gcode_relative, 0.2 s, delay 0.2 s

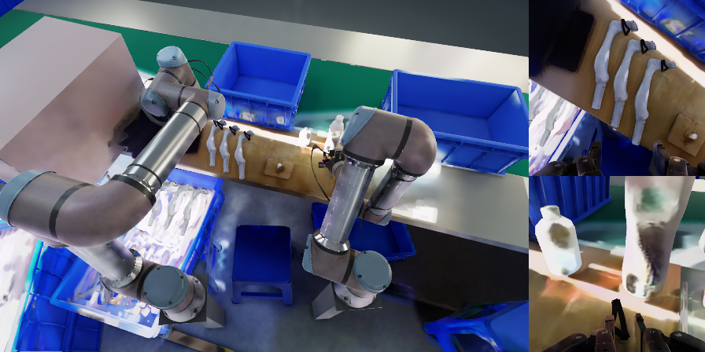R 552 -318 19, 78 2 -63, 2 -100 0, 24. L 552 191 284, 4 -16 -99, 20 -96 17, 56. Camera -180 22 1066, 53 -3 -85, -7 -100 -1

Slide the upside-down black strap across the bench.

T1 G91 G1 X-0.4 Y0.1 Z-1.9 A0.0 B0.0 C0.0 S23.8
T2 G91 G1 X0.0 Y0.0 Z0.0 A0.0 B0.0 C0.0 S56.2
